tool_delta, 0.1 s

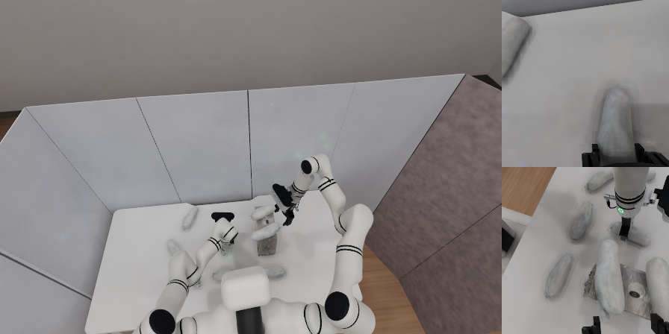R 103 997 540, -27 96 -5, -45 -8 89, 62. L -160 1256 538, -16 96 25, 99 15 5, 49. Camera 1291, -2 78 63, 100 2 0

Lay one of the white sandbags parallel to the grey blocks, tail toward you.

R500500500 L500498501501500500501
